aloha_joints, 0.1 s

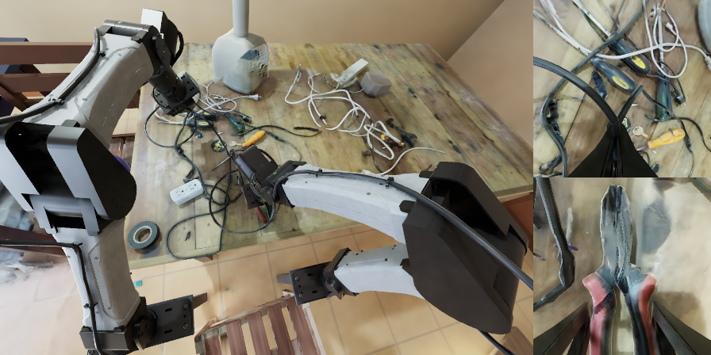R joints 34 90 43 -26 8 23, 268 -81 17, 34 5 -94, 17 -99 0, 53. L joints -14 131 128 -64 3 -43, 518 87 143, 37 -15 -91, 41 -86 31, 5. Camera 49 1 566, 43 -19 -88, -21 -97 11
[-0.252, 2.284, 2.241, -1.114, 0.054, -0.749, 0.05, 0.590, 1.564, 0.757, -0.446, 0.141, 0.395, 0.54]

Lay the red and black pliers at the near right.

[-0.252, 2.284, 2.241, -1.114, 0.054, -0.749, 0.00, 0.591, 1.565, 0.756, -0.449, 0.136, 0.398, 0.44]
